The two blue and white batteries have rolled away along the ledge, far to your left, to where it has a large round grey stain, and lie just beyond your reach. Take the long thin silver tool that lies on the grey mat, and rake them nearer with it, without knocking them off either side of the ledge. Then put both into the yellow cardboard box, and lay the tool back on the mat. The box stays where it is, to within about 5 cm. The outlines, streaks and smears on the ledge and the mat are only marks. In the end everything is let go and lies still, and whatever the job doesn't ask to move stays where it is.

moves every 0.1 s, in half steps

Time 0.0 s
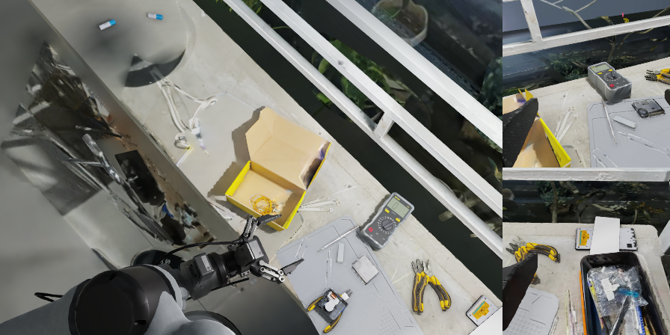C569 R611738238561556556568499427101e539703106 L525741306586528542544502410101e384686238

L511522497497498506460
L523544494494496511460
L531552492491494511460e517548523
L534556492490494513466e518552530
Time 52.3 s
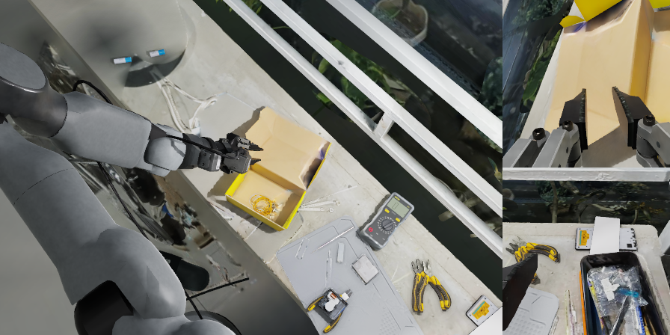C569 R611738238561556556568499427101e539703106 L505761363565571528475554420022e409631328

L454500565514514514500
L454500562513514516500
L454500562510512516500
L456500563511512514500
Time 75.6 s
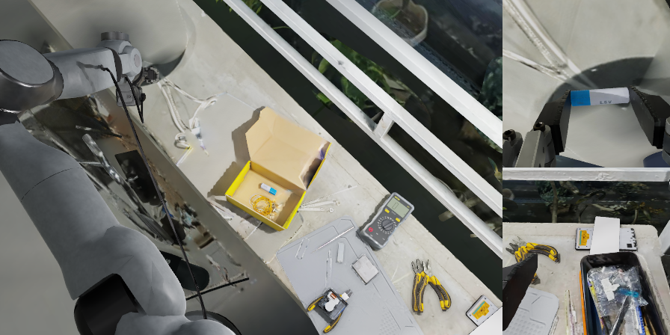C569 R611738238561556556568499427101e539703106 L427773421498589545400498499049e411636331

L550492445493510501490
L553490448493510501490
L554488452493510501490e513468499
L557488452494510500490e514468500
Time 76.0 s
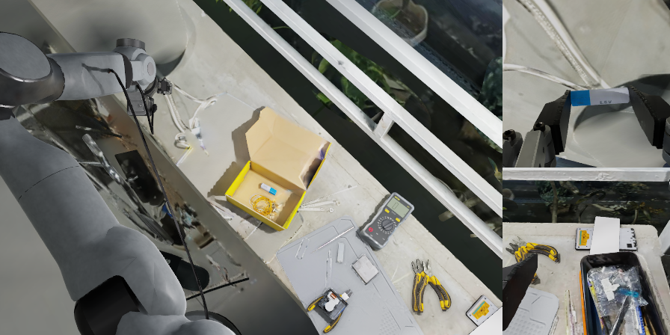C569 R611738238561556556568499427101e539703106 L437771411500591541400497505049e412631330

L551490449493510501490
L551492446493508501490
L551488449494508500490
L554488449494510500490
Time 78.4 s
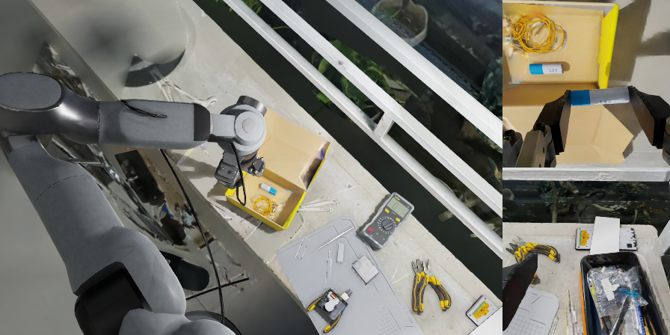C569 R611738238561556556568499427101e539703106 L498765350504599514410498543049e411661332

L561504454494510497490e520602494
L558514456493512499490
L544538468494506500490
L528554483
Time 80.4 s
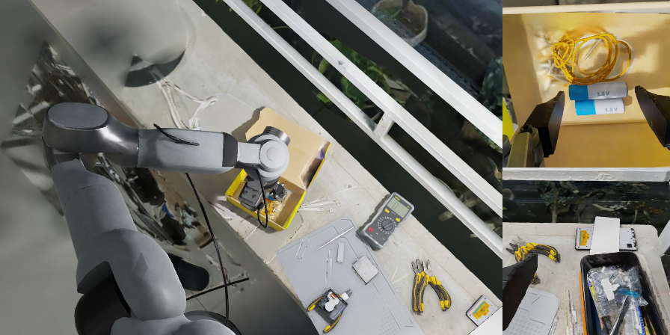C569 R611738238561556556568499427101e539703106 L509786343506599510413500549062e421682333

hold
hold
hold
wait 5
L500474500
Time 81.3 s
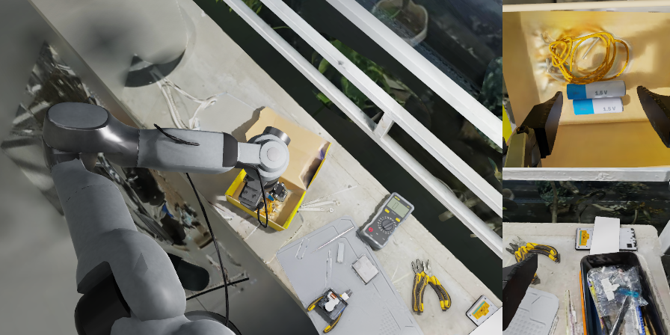C569 R611738238561556556568499427101e539703106 L509786343505599510413500548063e420681333

L500446500
L503420503
L504408504
L506404506
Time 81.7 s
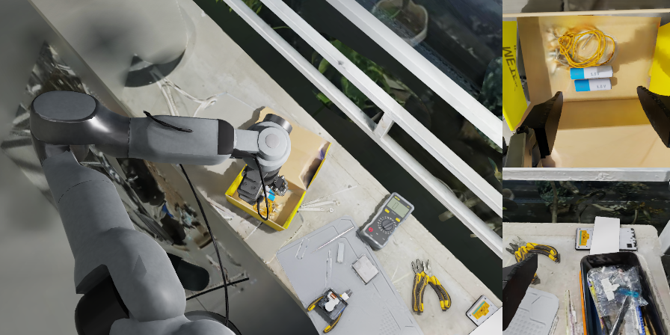C569 R611738238561556556568499427101e539703106 L508771343505599509412500548063e418674334

L507404504
L506418503501502499537
L506432503503502497537e494458506
L503464503501500499526e496470504
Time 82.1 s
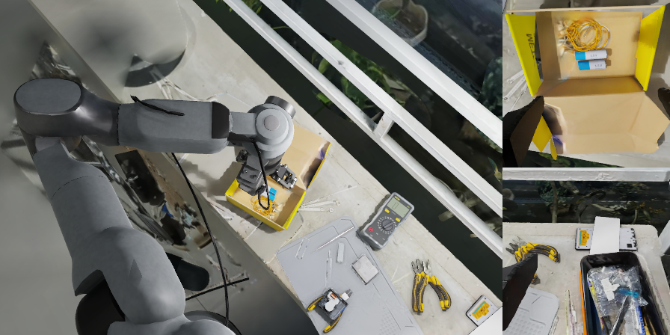C569 R611738238561556556568499427101e539703106 L509756343506599510412500548096e417667335

L501488501500500500509
hold
hold
hold
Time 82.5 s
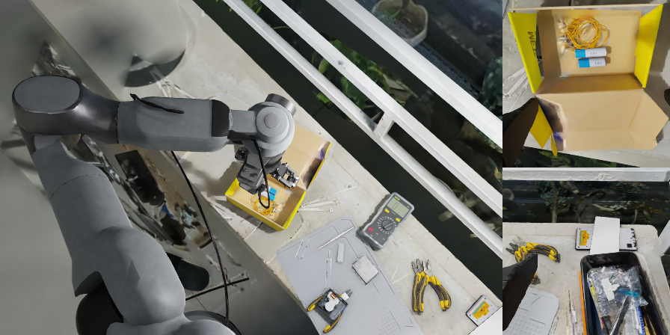C569 R611738238561556556568499427101e539703106 L509755343506599510412500548100e417666336

hold
hold
hold
hold
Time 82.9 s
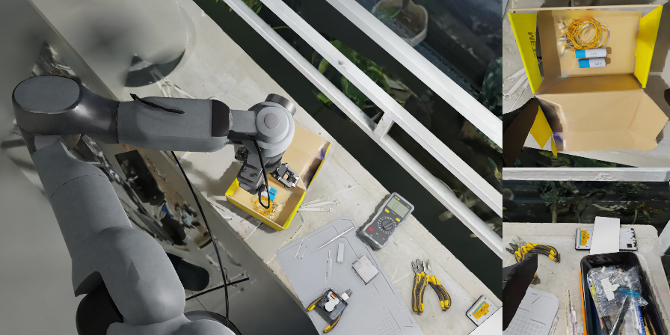C569 R611738238561556556568499427101e539703106 L509755343505599510412500548100e417666336

hold
hold
hold
hold
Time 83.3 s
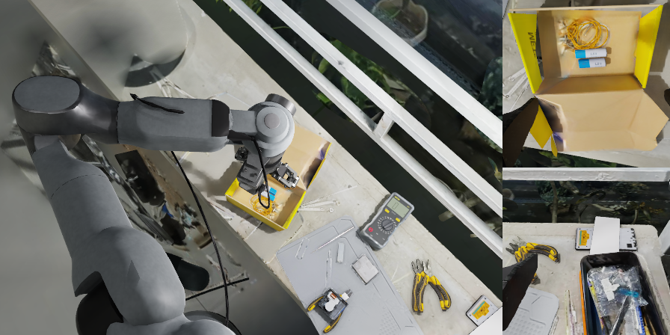C569 R611738238561556556568499427101e539703106 L509755343505599510412500548100e417666336

hold
hold
hold
hold
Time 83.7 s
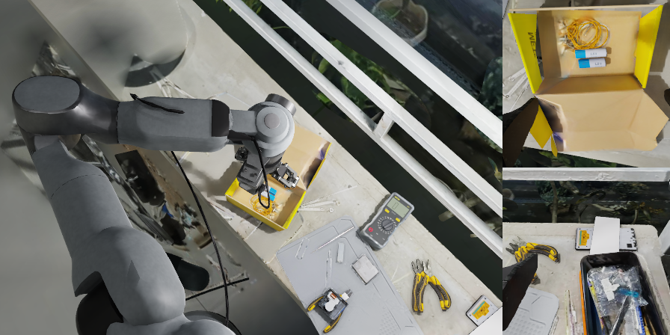C569 R611738238561556556568499427101e539703106 L509755343505599510412500548100e417666336

done
